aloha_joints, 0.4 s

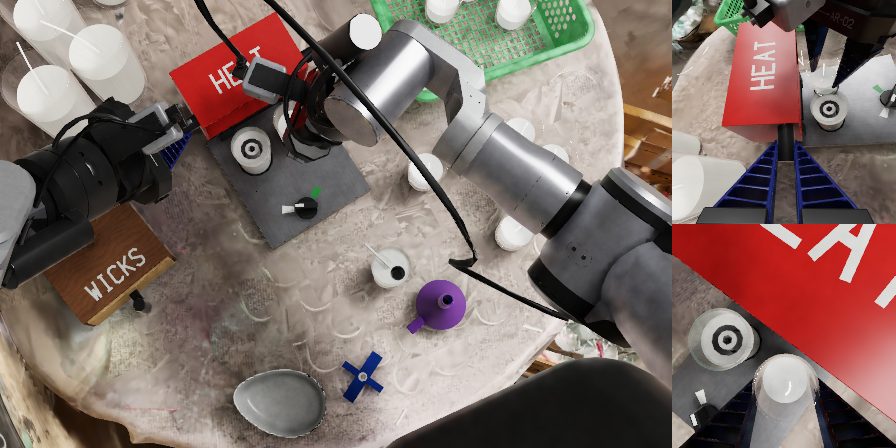R joints -50 -15 24 -60 -37 67 -110, 511 -57 58, 32 33 -89, 72 -69 0, 49. L joints -78 46 -100 -56 -7 -31 28, 535 77 135, 30 -71 -64, -95 -13 -30, 17. Camera 184 30 1044, 18 -8 -98, -41 -91 0
[-1.369, 0.812, -1.754, -0.975, -0.119, -0.537, 0.495, 0.17, -0.880, -0.256, 0.416, -1.048, -0.648, 1.166, -1.916, 0.48]

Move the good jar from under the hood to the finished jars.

[-1.369, 0.812, -1.754, -0.975, -0.119, -0.537, 0.495, 0.00, -0.807, -0.319, 0.397, -1.338, -0.602, 1.328, -1.728, 0.06]
